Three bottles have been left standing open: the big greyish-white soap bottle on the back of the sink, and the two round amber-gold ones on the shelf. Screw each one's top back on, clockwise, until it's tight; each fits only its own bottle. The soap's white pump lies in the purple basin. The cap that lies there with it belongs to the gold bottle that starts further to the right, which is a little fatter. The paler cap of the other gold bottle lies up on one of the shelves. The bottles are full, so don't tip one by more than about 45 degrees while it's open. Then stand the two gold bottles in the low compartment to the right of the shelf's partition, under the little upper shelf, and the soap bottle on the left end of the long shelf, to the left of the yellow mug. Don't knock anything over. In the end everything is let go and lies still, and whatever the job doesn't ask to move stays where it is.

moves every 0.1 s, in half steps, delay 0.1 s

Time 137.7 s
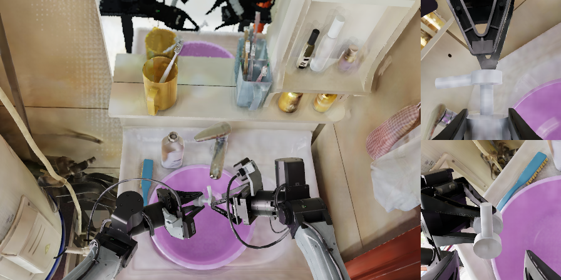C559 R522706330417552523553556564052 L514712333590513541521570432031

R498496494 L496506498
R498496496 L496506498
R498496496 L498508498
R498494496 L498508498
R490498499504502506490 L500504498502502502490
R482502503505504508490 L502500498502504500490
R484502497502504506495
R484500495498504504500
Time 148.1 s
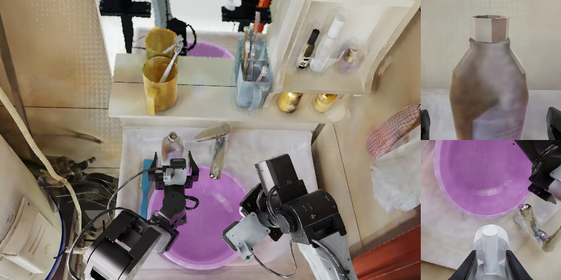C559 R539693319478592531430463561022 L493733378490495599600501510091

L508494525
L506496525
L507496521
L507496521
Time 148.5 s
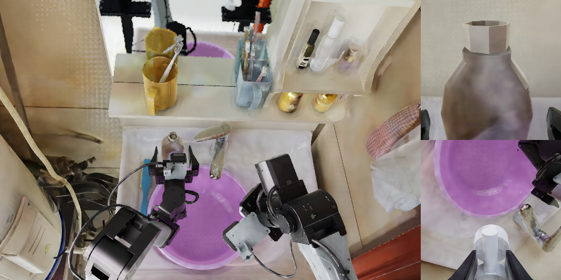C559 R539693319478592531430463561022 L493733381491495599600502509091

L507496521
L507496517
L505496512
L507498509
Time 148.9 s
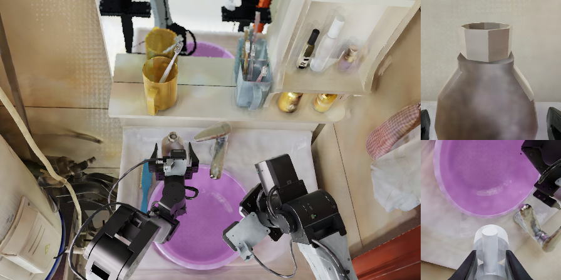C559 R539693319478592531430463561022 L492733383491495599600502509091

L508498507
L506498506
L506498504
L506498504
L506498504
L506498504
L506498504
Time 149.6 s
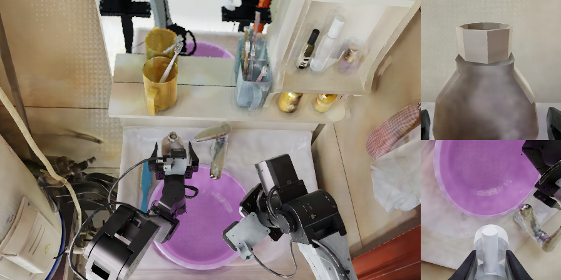C559 R539693319478592531430463561022 L493733384491495599600502509091

L506498502
L504498502
hold
hold
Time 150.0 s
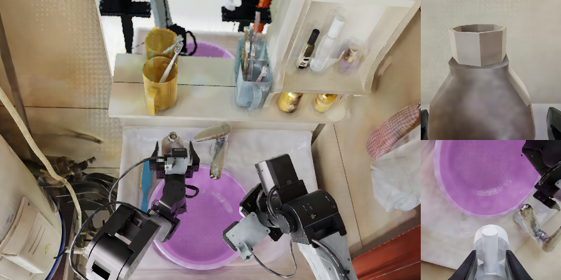C559 R539693319478592531430463561022 L493732384492495600600503508091

hold
hold
L500500500500500500460
L500500500500500500460
L502500500500500500471
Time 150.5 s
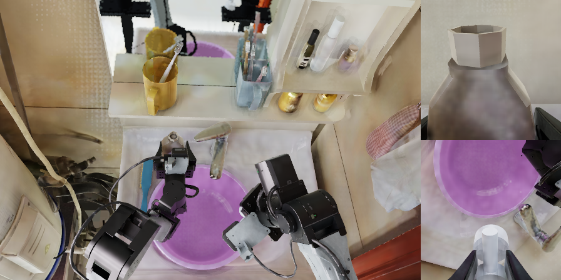C559 R539693319478592531430463561022 L493732384492494599600503509065

L504500498500500500478
L502500498500500500478
L502500498500500500478
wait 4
L502482498
L502466496
L500448496
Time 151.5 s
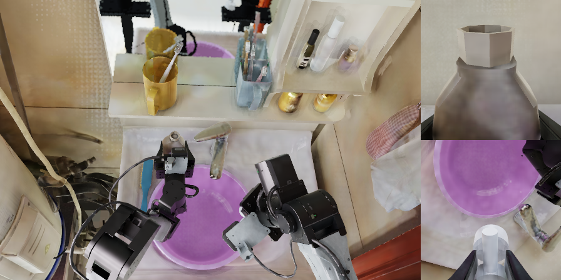C559 R539693319478592531430463561022 L493732385492495600600503509065

L498432494
L497416490
L495400486508500495490
L496386472513500493490
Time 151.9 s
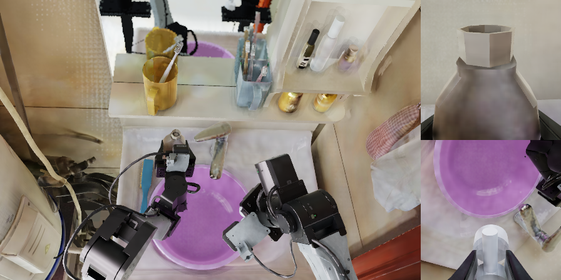C559 R539693319478592531430463561022 L493732385492502600599509508065

L497372458517500489490
L501368436519504487490
L506372420519508487490
L511392405515522487490
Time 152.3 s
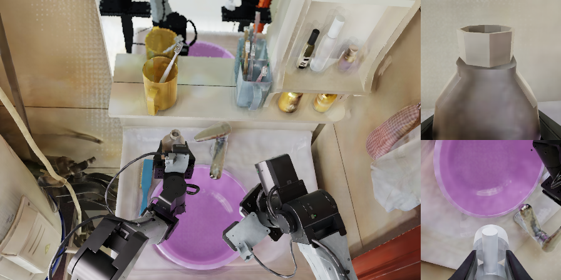C559 R539693319478592531430463561022 L493725379494503600599509506065

L515410399511534487490
L522426393507548486490
L532432390507558484490
L546438395509564487490
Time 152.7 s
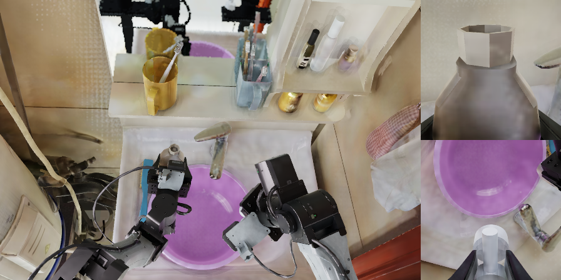C559 R539693319478592531430463561022 L493720364509506599599509491065

L553442403513568491490
L560452420518566501490
L561458432523564510490
L560458442531562516490
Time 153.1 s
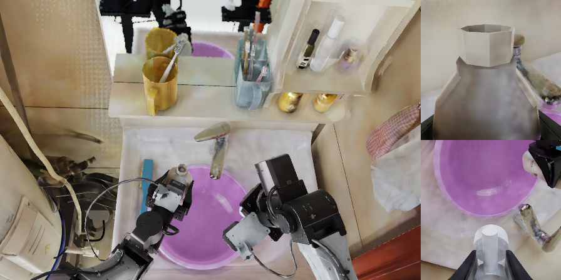C559 R539693319478592531430463561022 L501721351539508592591509460065

L556458446535560520490
L556464448536560523490
L556474446536560525490
R482502505 L556482446533554522490
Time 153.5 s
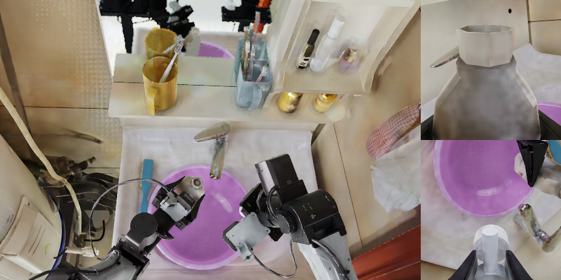C559 R539693319478592531430463561022 L510721344566506575571526435065

R463502509 L556484448531548520490
R449504514502500502490 L551478454527534512490
R447504518 L547474459522522504490
R455504517502506502490 L540468467518514499490
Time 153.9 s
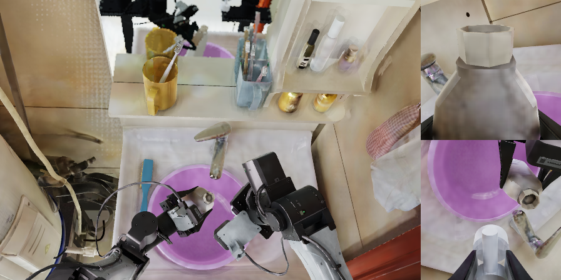C559 R533694320478593531428463558023 L516724338578509562556536425065

R461506515502506502490 L534464474516508495490
R473510514502506502490 L519462485517504493490
R481514511502506502490 L513462491515500493490
R490514505 L506462494513500493490
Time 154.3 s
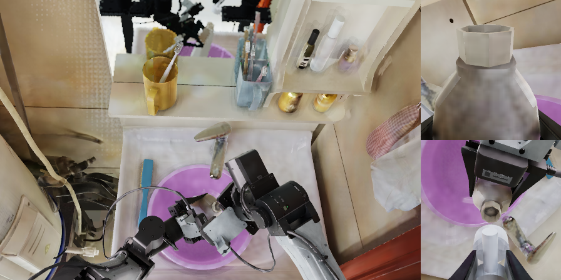C559 R527694323477592532428462558023 L521725335581509558551539423065

R494518502 L504460496513500493490
R496522498494504500490 L502460496513500493490
R496520496494504500490 L502460496513500493490
R496520496494502500490 L502460496513500493490
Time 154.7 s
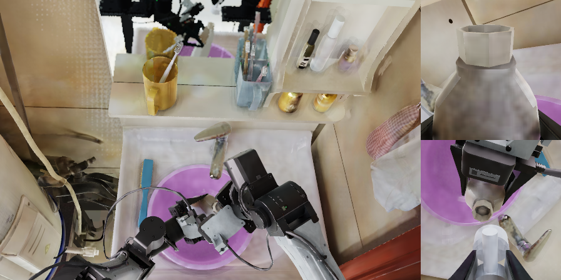C559 R526694324477591534429460558023 L521725334581509558551539423065

R496520496 L502460496513498493490
R498520496 L502460496513498493490
R498520496 L502464496511500493490
R498518498 L502464498511500493490
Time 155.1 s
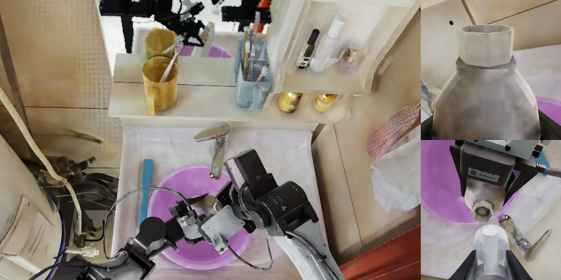C559 R526694324477591534429460558023 L522725334581508558551539423065

R498518498 L502466498511500493490
R498518498 L500468498508500495490
R498518498 L500470498508500495490
R498518498 L500470498508500495490
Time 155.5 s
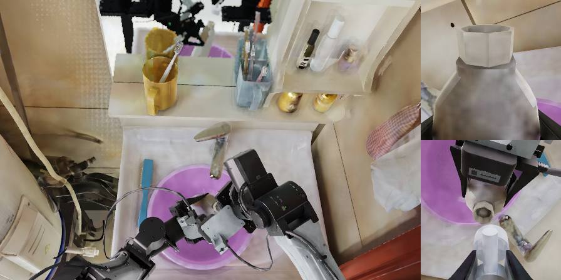C559 R526694324477591534429461558023 L522724334581507558551540424065

R498518498 L500470498508498495490
R498514496 L500470498508498495490
R498508498 L500470498508498495490
R498504498 L500470498508500495490
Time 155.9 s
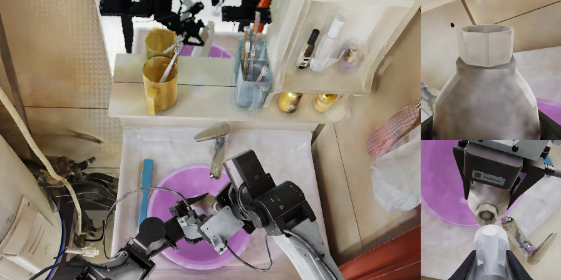C559 R526696323478592533429462559023 L522724334581507558551540424065

R496504498 L500470498508500495490
R496504498 L502470496508500495490
R498504498 L500470498508500495490
R498504498 L500470498508500495490
R498502498 L500470498508500495490
L500470498508498495490
R496502498 L500470498508498495490
R496502498 L500472498508500495490
L502470496508500495490
L502472496506500494490
L502474496506500494490
L502474496506500494490
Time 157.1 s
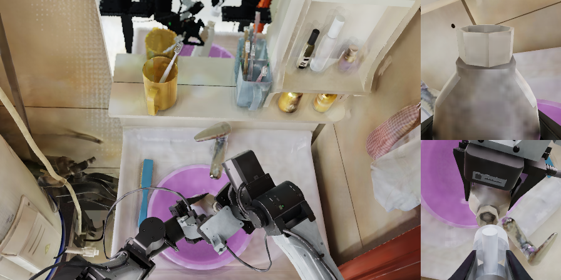C559 R526696323478592532429462560023 L522724334581507558551540424065

L500474498506500494490
L500474496506500494490
L502474496506500494490
L500474496506500496490
R500502500 L500462496509498493490
R498502500 L500452496511496491490
R498502500502500500490 L500448496511496491490
R498502500 L500448496511496491490
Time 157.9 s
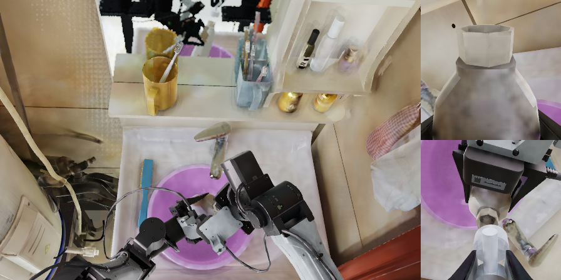C559 R526697323478592532429462560023 L522724334581506559552540424065

R500502500 L500450496511496491490
R502500500 L500460496509498493490
R502498500504502500490 L498470498506500494490
R502498498 L498474498506502494490
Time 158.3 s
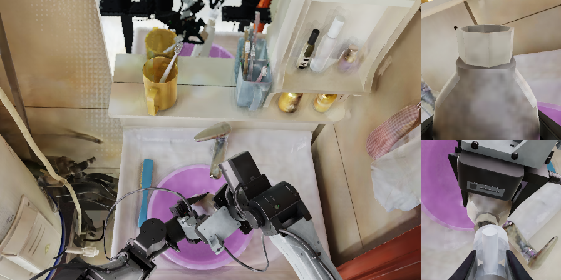C559 R525698324478592532429462560023 L522723334580506559553540425065

R502496498 L498478498506502496490
R502494498 L498484500
R502492498506502500490 L500484498504502496490
R504494498 L500484498
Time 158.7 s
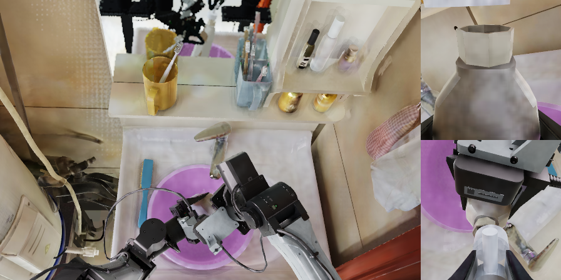C559 R524699324478592532429462560023 L522722334580505559553541425065

R506492496 L500484498
R506488496 L500484498
R506486496 L500484498
R506486496 L500484498
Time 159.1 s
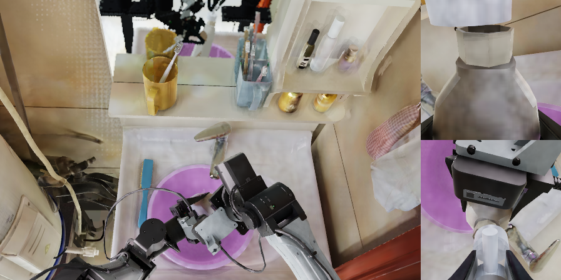C559 R524700324478592532429462560023 L522722334580505559553541425065

R506486496 L500486498
R506486496 L500486498
R506486496 L500486498
R504488496 L500486498
R504494498 L500486500
